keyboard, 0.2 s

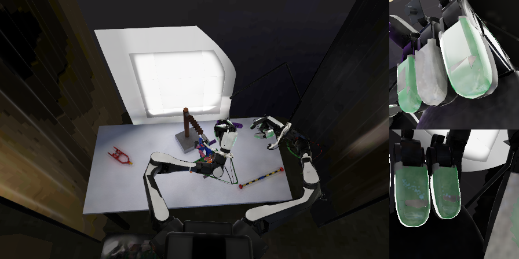R 322 1006 673, -94 -31 -14, 17 -9 -98, 37, tips 44 108 75, 49 45 80, 24 79 11, 36 79 -5, 51 78 -21. L 124 916 663, -6 19 98, 42 -88 20, 16, tips 21 -97 66, 22 -52 69, 16 -78 7, 32 -76 -5, 50 -74 -17. Camera 1306, 0 83 56, 100 0 0

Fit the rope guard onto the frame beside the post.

R> z6 L> d6 f2 s3 x16
